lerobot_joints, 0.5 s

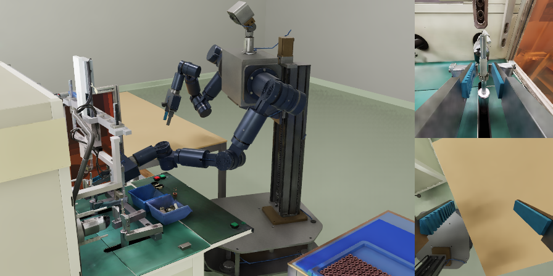R joints 120 -68 60 134 34 -128 -129, 379 -423 120, 30 2 -95, 0 -100 -2, 92. L joints -116 -97 136 -61 60 59 -87, 788 302 133, 92 27 -28, 28 -96 0, 25. Torso joints 491. Base. Camera 791 2012 917, -24 -91 -34, -97 25 0
{"right_j1.pos": 120.2, "right_j2.pos": -67.9, "right_j3.pos": 60.5, "right_j4.pos": 133.8, "right_j5.pos": 34.2, "right_j6.pos": -128.4, "right_j7.pos": -129.3, "right_grip.pos": 100, "left_j1.pos": -116.4, "left_j2.pos": -97.2, "left_j3.pos": 136.1, "left_j4.pos": -60.5, "left_j5.pos": 60.4, "left_j6.pos": 59.4, "left_j7.pos": -87.2, "left_grip.pos": 27, "t1.pos": 490.9, "forward.pos": 0.0, "left.pos": 0.0, "turn_left.pos": 0.0}

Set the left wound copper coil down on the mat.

{"right_j1.pos": 120.2, "right_j2.pos": -67.9, "right_j3.pos": 60.5, "right_j4.pos": 133.8, "right_j5.pos": 34.2, "right_j6.pos": -128.4, "right_j7.pos": -129.3, "right_grip.pos": 100, "left_j1.pos": -113.6, "left_j2.pos": -97.0, "left_j3.pos": 137.2, "left_j4.pos": -66.4, "left_j5.pos": 60.2, "left_j6.pos": 62.5, "left_j7.pos": -84.3, "left_grip.pos": 27, "t1.pos": 490.9, "forward.pos": 0.0, "left.pos": 0.0, "turn_left.pos": 0.0}
